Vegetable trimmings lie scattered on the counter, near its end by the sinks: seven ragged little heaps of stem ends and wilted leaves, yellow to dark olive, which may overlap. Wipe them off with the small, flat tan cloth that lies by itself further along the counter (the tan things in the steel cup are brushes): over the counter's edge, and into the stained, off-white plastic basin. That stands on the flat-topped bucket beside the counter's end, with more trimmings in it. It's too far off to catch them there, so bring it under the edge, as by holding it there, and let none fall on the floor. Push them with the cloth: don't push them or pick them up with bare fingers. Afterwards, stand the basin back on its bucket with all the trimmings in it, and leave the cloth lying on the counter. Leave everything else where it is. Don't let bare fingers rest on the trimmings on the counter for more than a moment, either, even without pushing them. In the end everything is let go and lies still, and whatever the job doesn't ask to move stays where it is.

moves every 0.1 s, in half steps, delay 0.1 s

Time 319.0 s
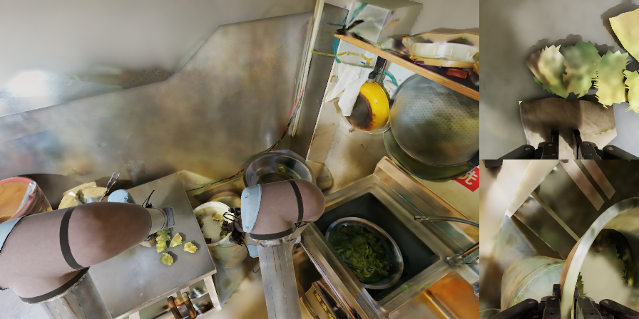C546 R480781389460590518418456537014 L388752373500600501544501410018

L541504526498506500500
L543504524498508500500
L545504521500508500500
L545504521500508500500
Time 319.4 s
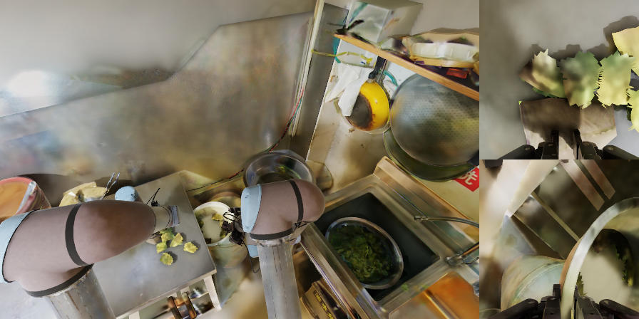C546 R480781389460590518418456537014 L393752376500600500541500409018

L545504521500506500500
L547504521500506500500
L544504519
L546504519498506500500
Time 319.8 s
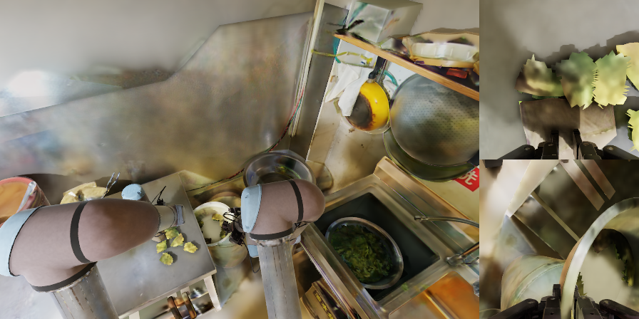C546 R480781389460590518418456537014 L398752379499600501539501408018

L546504517498506500500
L546504519498506500500
L546504519500506500500
L546504519500506500500
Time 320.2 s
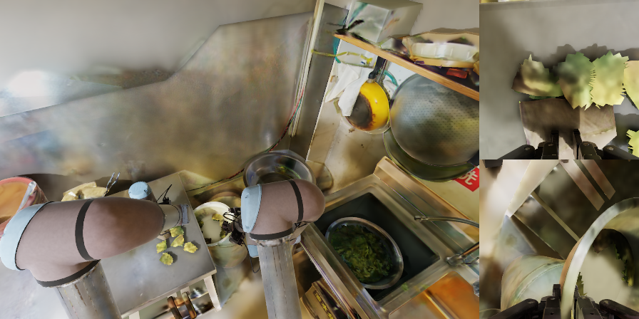C546 R480781389460590518418456537014 L403752381499600500537500407018

L546504519500506500500
L544504519500506500500
L544504517
L546504517
